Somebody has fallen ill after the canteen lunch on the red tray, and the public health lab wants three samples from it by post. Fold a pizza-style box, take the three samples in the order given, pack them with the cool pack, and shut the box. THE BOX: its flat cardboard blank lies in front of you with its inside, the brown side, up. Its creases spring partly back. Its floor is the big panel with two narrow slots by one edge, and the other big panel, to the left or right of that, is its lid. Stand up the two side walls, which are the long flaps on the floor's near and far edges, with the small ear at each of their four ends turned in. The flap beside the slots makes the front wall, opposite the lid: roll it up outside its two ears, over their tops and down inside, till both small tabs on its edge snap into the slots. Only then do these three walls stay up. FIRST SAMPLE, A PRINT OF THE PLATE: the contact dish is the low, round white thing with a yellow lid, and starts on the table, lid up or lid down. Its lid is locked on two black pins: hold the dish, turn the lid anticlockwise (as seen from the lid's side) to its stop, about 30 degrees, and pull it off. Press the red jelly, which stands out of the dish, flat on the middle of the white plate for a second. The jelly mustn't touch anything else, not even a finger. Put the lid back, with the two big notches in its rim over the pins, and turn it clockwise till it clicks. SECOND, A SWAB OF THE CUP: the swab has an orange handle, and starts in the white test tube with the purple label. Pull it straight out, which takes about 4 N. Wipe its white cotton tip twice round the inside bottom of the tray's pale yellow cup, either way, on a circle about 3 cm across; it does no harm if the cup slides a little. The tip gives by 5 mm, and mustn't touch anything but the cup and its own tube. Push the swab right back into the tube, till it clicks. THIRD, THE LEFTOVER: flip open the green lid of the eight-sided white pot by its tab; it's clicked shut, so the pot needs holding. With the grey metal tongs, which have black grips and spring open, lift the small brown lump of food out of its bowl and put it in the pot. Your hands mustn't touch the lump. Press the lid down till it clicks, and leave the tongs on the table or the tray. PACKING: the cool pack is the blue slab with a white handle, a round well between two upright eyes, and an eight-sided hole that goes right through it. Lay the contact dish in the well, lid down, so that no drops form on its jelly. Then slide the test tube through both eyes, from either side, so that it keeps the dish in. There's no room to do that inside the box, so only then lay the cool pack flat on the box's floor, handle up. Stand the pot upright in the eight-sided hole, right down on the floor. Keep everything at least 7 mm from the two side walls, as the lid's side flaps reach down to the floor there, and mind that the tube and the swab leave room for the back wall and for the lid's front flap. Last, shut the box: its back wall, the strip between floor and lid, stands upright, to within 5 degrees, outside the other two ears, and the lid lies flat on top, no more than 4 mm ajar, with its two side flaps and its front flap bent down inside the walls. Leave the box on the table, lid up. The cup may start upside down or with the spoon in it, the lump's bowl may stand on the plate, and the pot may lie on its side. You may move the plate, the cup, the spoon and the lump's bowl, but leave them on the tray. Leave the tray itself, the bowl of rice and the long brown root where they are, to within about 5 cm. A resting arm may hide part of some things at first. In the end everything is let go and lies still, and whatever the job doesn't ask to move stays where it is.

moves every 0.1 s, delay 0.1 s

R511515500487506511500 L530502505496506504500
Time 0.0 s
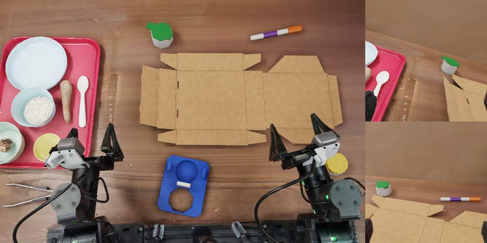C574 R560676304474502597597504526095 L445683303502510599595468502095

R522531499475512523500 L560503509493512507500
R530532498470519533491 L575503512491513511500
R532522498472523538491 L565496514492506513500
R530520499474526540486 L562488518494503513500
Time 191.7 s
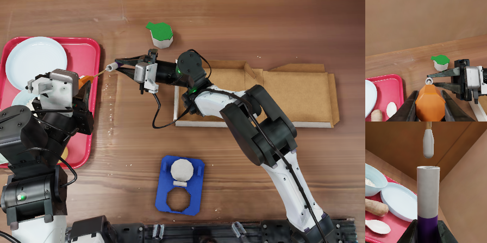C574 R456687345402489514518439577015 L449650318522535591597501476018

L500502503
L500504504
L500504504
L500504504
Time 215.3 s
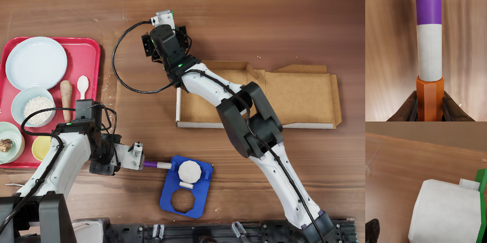C574 R481718390477549584596500526082 L456721289524597497487500401018

R500503500
R500503500
R500502500
R500503500
R500502500
R500502500
R500502500
R504501500498503500500 L497501500
R507499501496506499500 L494501501
R508500504494509499500 L495500506500503501490
R506499507495511500500 L497500510500507501490
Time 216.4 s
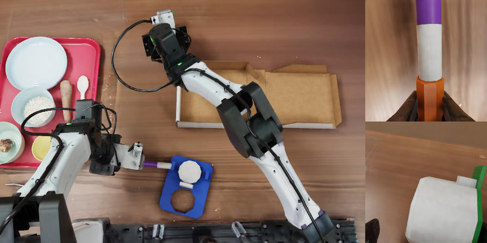C574 R482718390480552583597499524082 L455721289524597497487500401018

R504502507497509501500 L497500511500507501490
R505517505496508499500 L497499515501507502490
R506533502493507497500 L497498517501507502490
R505539502492507496500 L498498517501507502490
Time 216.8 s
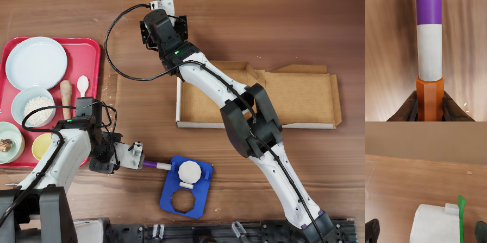C574 R483708393485551585599503516082 L456722291524597496482500402018

R505538501493506496500 L497499515501507503490
R504536501495505497494 L496499512501505503490
R504535502496503497494 L495499509501503503490
R504535500496502496500 L495499508500502503490
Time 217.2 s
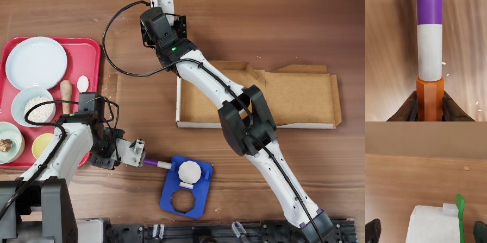C574 R483710395489553584599503511079 L456722293524597495477501403018

R505536498495501496500 L495499508500502503490
R505535497495501495500 L495499508500502503490
R505534497495501496500 L494499508500501503490
R505534497495501496500 L495499506
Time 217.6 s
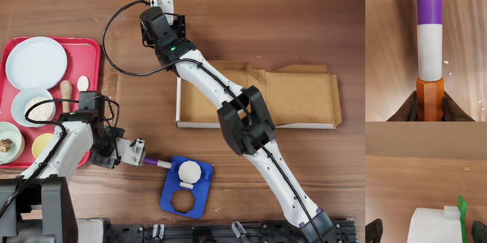C574 R483711396490553584599503510077 L456721294523597495476501403018

R505534496495501496500 L496500503
R505531496495501496500 L497500501
R504519497497501497500
R502506499
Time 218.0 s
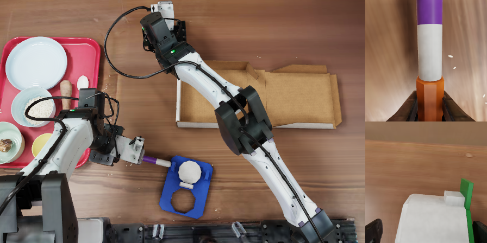C574 R484719395492557582600500509077 L455721295521598495475500403018

hold
R500498501
R500498500
R500498500
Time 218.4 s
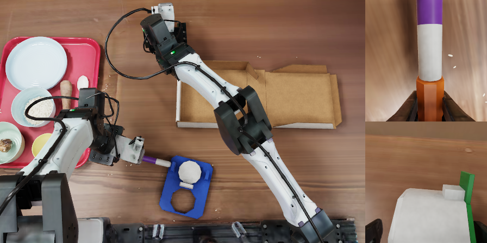C574 R484720394493557582600500509077 L455721295521598495475500403018

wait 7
L501500498
L501500496
R500499500500500500465 L501500496
R500499500500500500465 L501500496
R500499500500500500484 L501500496
R499499500500499500494 L501500496
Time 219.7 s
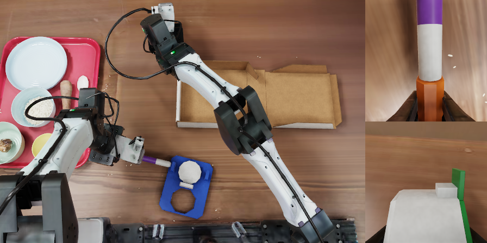C574 R484720394493557582600500509049 L455721295521598495475500403018

R499499500500499500494 L501500496
R499499500500499500494 L501500496
R499499500500499500504 L501500496
L501501496
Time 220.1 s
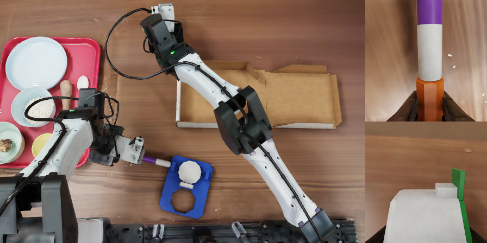C574 R484720394493557582600500509049 L455721295521598495475501403018

R499476499 L500501497
R499454498 L500501498
R493447489499492500500
R484441483501485502500
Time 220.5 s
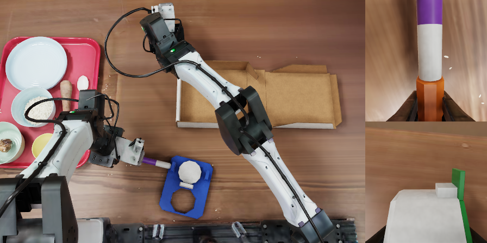C574 R485719393495561579600497509049 L455721294521598495475500403018

R476448471501476503500
R470462462500470502500
R468480454498466500500
R467491451497464498500
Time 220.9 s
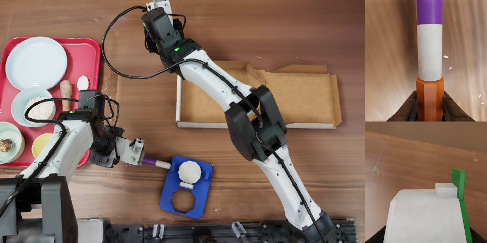C574 R481707385478561576596499528049 L455721294521598495475500403018

R467493451497463499500
R467487451499463501500
R467481452501462503500
R467478451503462504500
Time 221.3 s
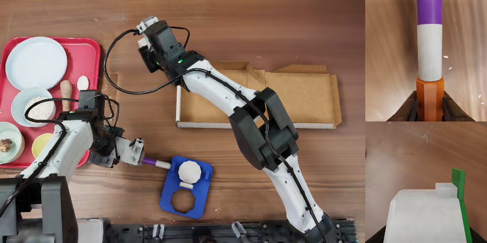C574 R474710370458567561582499558049 L455721294521598495475500403018

R467479450504462505500
R467481448504462506500
R469484448504462506500
R470485448505462507500
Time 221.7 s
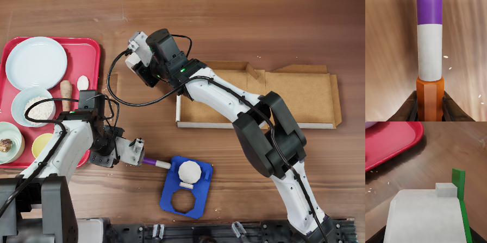C574 R465709355436565541554501584049 L455721294521598495475500403018

R475500457505469508500
R479515464504475507500
R487514475502483505500
R493512483500489502500
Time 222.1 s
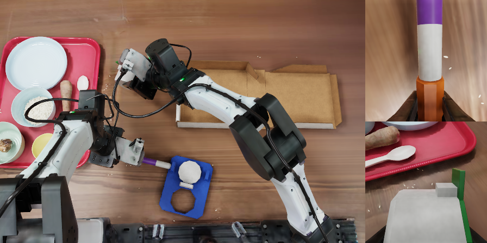C574 R459710346424558528534499594049 L455721294521598495475500403018

R496511488498493501500
R497511491498495500500
R498511491498496500500
R498511492498496500500
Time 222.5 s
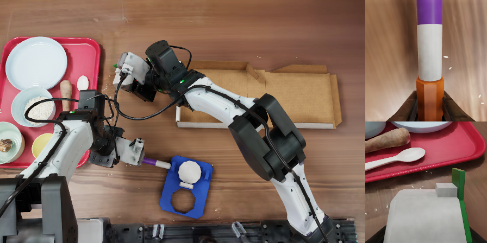C574 R458710344422557526530498595049 L455721294521598495475500403018

R498511493498497500500
R498508495498498500500
R499505497
R500501499
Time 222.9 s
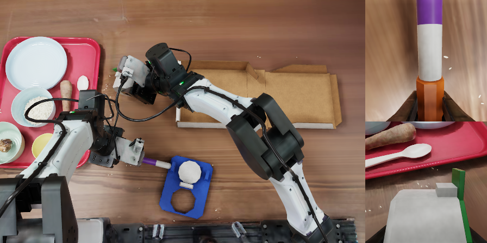C574 R458712343421557522527500596049 L455721294521598495475500403018

R500500500
hold
hold
R500505500 L503500500
R501511501 L506500499
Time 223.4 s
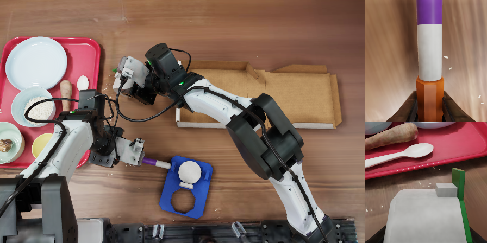C574 R458713342421557522527500596049 L455721294521598495475500403018

R501516500 L508500498
R501519500 L509499498
R501515500 L508499499
R501511500 L508500499
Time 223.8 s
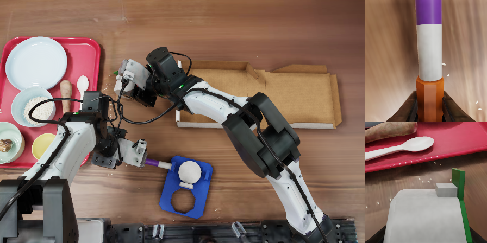C574 R458717342421557522527500596049 L457721293521598494475499403018

R500508501 L509500498
R500507501 L509500499
R500505501 L507500500
R501503501 L504501501
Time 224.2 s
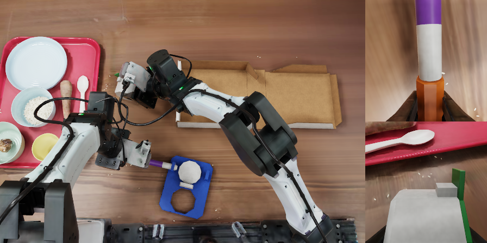C574 R458720342421557522527500596049 L460721292521598494476499403018

R501502501 L502501501
R501502501 L501500502
R501502500 L502500502
R501502501 L502500502
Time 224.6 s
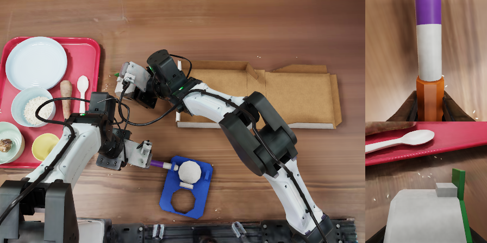C574 R458720342421557522527500596049 L460721292521598493476499403018

R501503501500500499526 L501500502
R501502501500500499526
R501502501500500499515
hold
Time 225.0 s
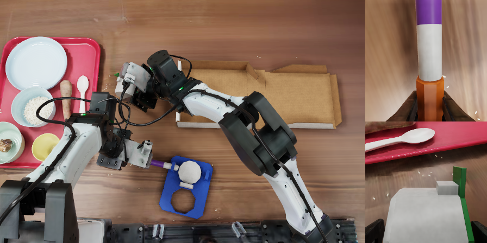C574 R458720342421557522527500596074 L460721292521598494476499403018

hold
hold
hold
R499498502
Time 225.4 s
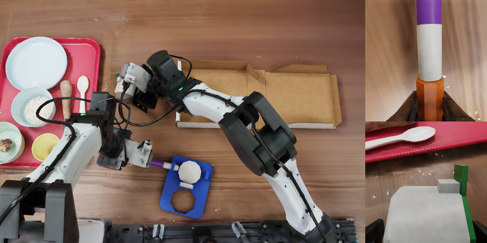C574 R458721342421558521526500596074 L460721293521598494476499403018

R510488499
R521478496
R523474494
R526457494503501503500
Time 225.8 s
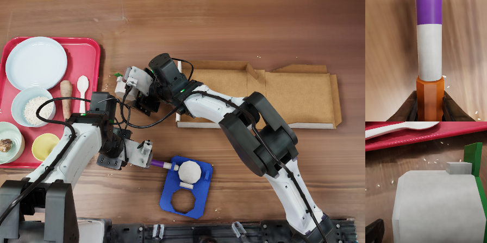C574 R461723339423561519526502597074 L460721293521598494476499403018

R528445495505501505500
R525450495504501505500
R523455488504503506500
R522463482503505505500
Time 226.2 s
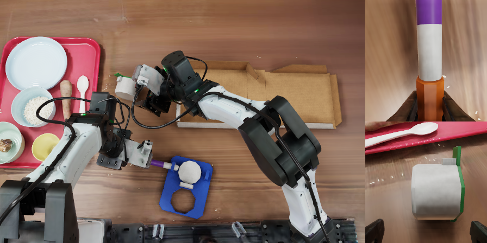C574 R469713337422559521527501596074 L460721293521598494476499403018

R521467480502506505500
R513470490502506504500
R511472493502506504505
R511475493502507504505
